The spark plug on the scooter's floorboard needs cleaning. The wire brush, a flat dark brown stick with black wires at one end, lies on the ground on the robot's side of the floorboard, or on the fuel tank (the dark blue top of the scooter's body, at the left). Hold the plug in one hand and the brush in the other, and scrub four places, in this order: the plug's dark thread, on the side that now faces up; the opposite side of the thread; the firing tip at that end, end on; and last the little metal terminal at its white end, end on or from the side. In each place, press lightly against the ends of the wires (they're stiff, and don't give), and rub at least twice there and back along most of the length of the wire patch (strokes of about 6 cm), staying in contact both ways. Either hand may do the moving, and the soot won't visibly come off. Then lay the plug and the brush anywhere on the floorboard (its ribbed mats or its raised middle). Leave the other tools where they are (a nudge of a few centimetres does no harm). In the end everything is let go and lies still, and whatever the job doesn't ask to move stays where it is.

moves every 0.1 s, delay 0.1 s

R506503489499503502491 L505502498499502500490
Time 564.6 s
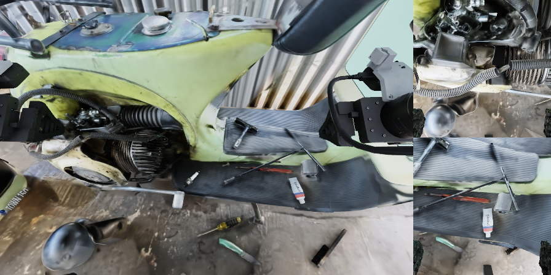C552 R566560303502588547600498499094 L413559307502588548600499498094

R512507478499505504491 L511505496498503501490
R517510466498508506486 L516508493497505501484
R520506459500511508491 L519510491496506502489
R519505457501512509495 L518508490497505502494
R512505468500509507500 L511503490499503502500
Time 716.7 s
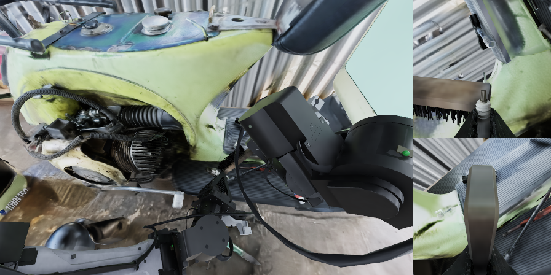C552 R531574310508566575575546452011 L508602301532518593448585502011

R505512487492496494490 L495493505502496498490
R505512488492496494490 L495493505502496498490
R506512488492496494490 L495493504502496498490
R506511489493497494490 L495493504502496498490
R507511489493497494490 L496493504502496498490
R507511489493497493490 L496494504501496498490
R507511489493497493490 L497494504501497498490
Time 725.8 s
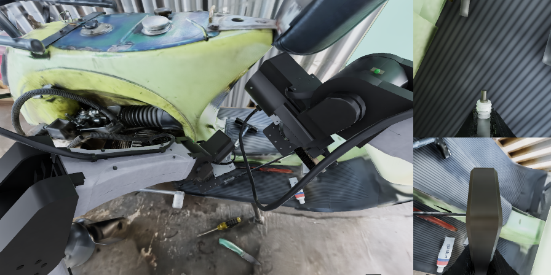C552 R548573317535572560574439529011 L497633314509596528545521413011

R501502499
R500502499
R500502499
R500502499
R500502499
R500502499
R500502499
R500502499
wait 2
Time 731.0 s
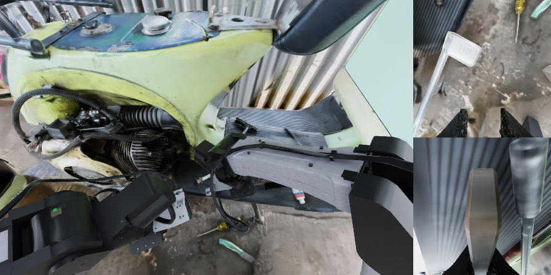C552 R530629306543588520488483598011 L469610278514594531535525410028

R496510489493500501490
R496509488493500501490
R496508489494500501490
R496508489494500501490
R496507490494499501490
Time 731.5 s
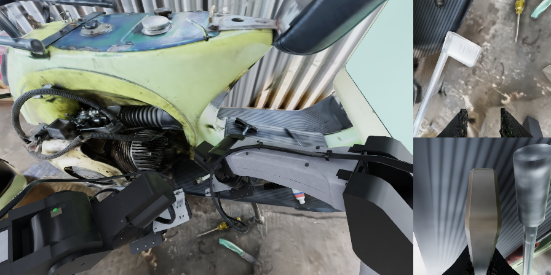C552 R530630305542589519488485598011 L469610278514594531535525410028

R498504492496499501490
R499502494497500500490
R499502495
R499502495
R499502495
R500502495
R500502495
R500502495
R500502495
R500502495
R500502495
R500502496
R500501496
R500501496
R500501496
R500501497
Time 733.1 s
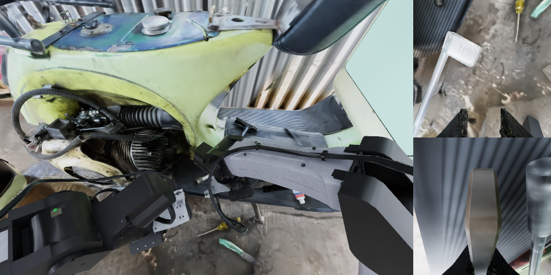C552 R529631304542589517489487598011 L469610278514594531535525410028

R500501498
hold
hold
hold
R501501499499499500518
R501501499499499500518
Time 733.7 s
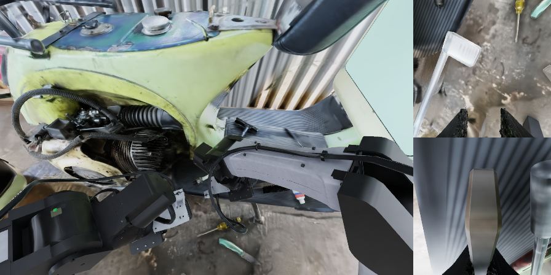C552 R529631304542589516489487599011 L469610278514594531535525410028

R501500500500499500515
R503495510505500500500
R505494513506501500500
R504494513506501500500
R503494512506501500500
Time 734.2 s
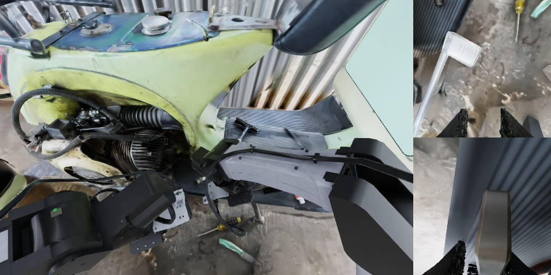C552 R528633300542590511486494599028 L469610278514594531535525410028

R503494511506501500500
R502487510506501500500
R500481509506501501500
R498468506505501502500
R497454504504500502500
R501441500504500502500
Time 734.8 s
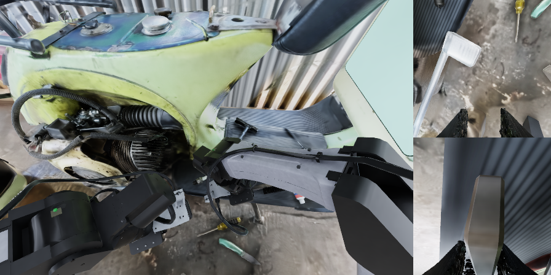C552 R530631301543589512486493599028 L469610278514594531535525410028

R505435496504500502500
R514437489503500500500
R519441484
R522451482
R522457482
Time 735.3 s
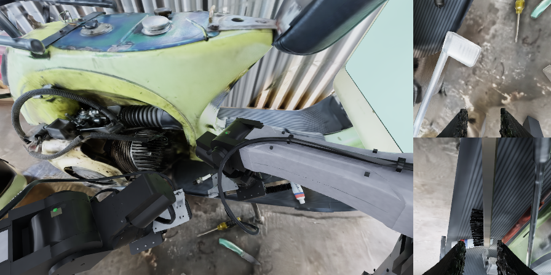C552 R532613298541590514487490599028 L469610278514594531535525410028

R519469485
R517479488
R513486490
R510489493
R508489495
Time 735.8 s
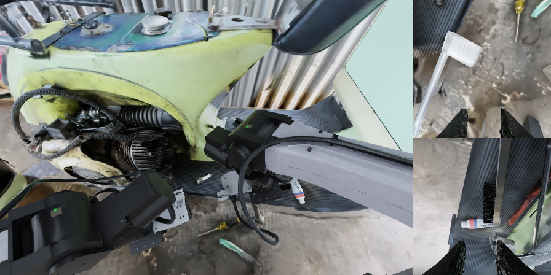C552 R537605294541590515486490599028 L469610278514594531535525410028

R506489497
R505490498
R504491499
R504491499
R504491499
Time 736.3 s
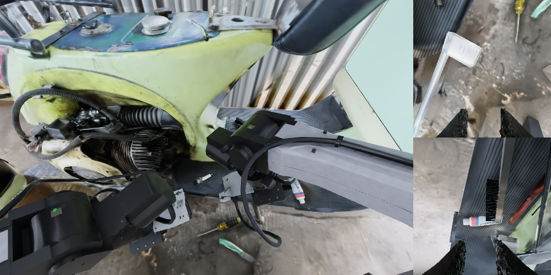C552 R538604293542590514486490599028 L469610278514594531535525410028

R502494499
R501497500
hold
hold
hold
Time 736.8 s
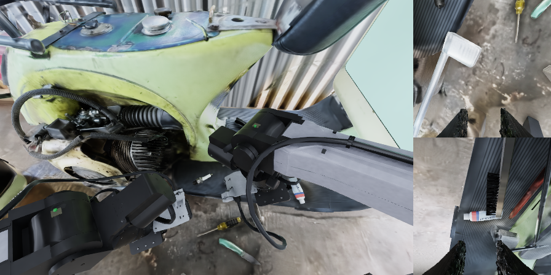C552 R539602293542589515486490598028 L469610278514594531535525410028

hold
hold
hold
hold
hold
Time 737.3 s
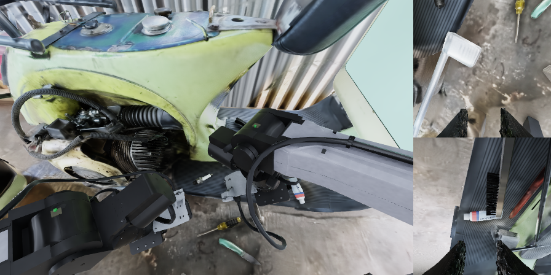C552 R539602293542589515486489598028 L469610278514594531535525410028

hold
hold
hold
hold
hold
